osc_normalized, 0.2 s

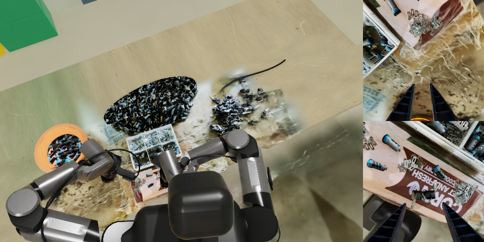R 245 53 52, 7 7 -100, 71 -71 0, 61. L 286 309 104, 0 -1 -100, -91 42 0, 24. Camera 13 6 1215, 41 -2 -91, -10 -99 -2

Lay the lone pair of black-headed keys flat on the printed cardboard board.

[-0.008, -0.015, 0.188, 0.000, 0.000, 0.000, -0.23, 0.000, 0.000, 0.000, 0.000, 0.000, 0.000, 0.51]
